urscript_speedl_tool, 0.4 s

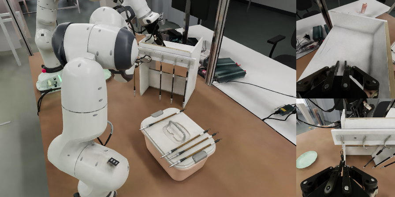R -89 604 1079, 33 66 68, 91 -2 -42, 7. L 92 544 1210, 51 86 -7, -12 -1 -99, 23. Camera 878, 0 62 79, 100 1 0

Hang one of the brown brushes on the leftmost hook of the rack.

speedl(in_tool([0.001, 0.001, 0.000, 0.00, 0.00, 0.01]), a=5) # right
rq_move(255) # right
speedl(in_tool([0.000, 0.000, 0.000, 0.00, 0.00, 0.00]), a=5) # left
rq_move(188) # left
